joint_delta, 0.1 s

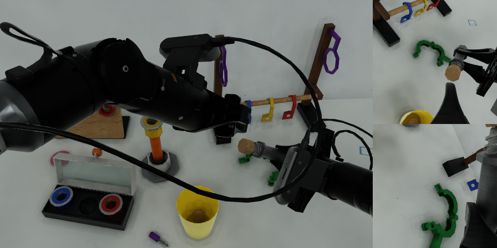R joints 20 99 -32 -18 -34 -43, 372 -128 116, 78 44 -45, 61 -37 70, 22. L joints -35 94 -81 -26 40 4, 336 -15 249, 38 -59 -71, -52 -77 36, 50. Camera 10 33 579, 70 2 -71, -1 -100 -4

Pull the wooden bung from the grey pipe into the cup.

R472543514463294538478 L487502489506498482499
